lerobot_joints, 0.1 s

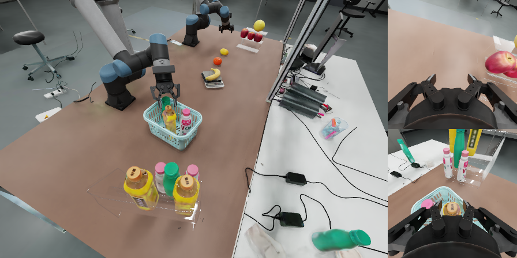R joints -196 -102 140 -167 -113 25, 436 -620 241, 45 -54 -71, -77 -64 0, 56. L joints -205 -108 145 -109 -53 -134, 319 694 132, 4 65 -76, 97 16 18, 85. Camera 755 -1085 759, -23 59 -78, 90 43 7
{"right_j1.pos": -196.4, "right_j2.pos": -102.0, "right_j3.pos": 139.8, "right_j4.pos": -167.4, "right_j5.pos": -112.9, "right_j6.pos": 25.3, "right_grip.pos": 66, "left_j1.pos": -205.0, "left_j2.pos": -107.7, "left_j3.pos": 144.7, "left_j4.pos": -109.1, "left_j5.pos": -52.7, "left_j6.pos": -134.1, "left_grip.pos": 100}

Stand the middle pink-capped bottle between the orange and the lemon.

{"right_j1.pos": -196.4, "right_j2.pos": -102.2, "right_j3.pos": 139.4, "right_j4.pos": -166.8, "right_j5.pos": -112.9, "right_j6.pos": 25.3, "right_grip.pos": 66, "left_j1.pos": -205.0, "left_j2.pos": -107.7, "left_j3.pos": 144.7, "left_j4.pos": -109.1, "left_j5.pos": -52.7, "left_j6.pos": -134.1, "left_grip.pos": 99}
